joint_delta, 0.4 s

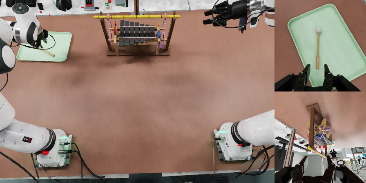R joints 18 -14 -15 -133 64 123 74, 528 -334 405, 25 80 -54, -95 30 1, 52. L joints -17 22 24 -120 11 151 -64, 622 646 133, 16 26 -95, 86 -52 0, 39. Camera -90 16 1039, 36 1 -93, -3 -100 -2

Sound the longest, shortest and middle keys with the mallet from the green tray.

R500500500500500500500501 L498484501481514506493499
